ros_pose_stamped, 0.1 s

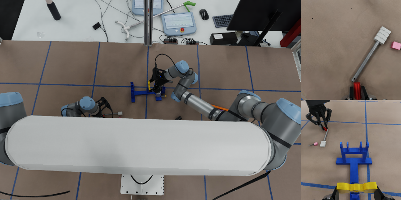R 557 -32 101, -6 63 -77, 100 10 0, 72. L 353 305 16, 7 -7 -100, -76 -65 0, 20. Camera -153 -25 1505, 40 -1 -92, 2 -100 1
right_pose: {position: {x: 0.5573, y: -0.0320, z: 0.1012}, orientation: {x: -0.633, y: -0.696, z: -0.227, w: 0.252}}
right_gripper: {position: 0.0719}
left_pose: {position: {x: 0.3532, y: 0.3047, z: 0.0159}, orientation: {x: 0.908, y: -0.416, z: 0.046, w: 0.020}}
left_gripper: {position: 0.0203}

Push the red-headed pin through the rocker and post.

right_pose: {position: {x: 0.5575, y: -0.0319, z: 0.1013}, orientation: {x: -0.633, y: -0.696, z: -0.227, w: 0.251}}
right_gripper: {position: 0.0322}
left_pose: {position: {x: 0.3532, y: 0.3045, z: 0.0168}, orientation: {x: 0.908, y: -0.416, z: 0.046, w: 0.020}}
left_gripper: {position: 0.0000}
